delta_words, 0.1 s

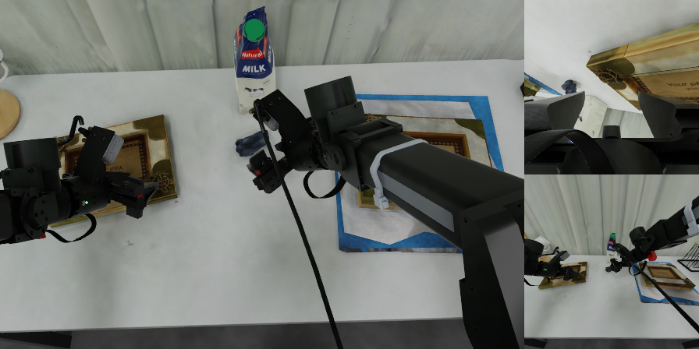R -3 611 330, -59 74 32, -68 -25 -69, 66. L -220 639 300, 48 70 52, -87 28 41, 66. Camera 702, -2 90 44, 100 2 0

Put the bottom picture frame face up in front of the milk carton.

R left 35 down 3 away 4 tipaway 1 ccw 1 close 1 L left 33 down 1 near 3 ccw 2 close 1
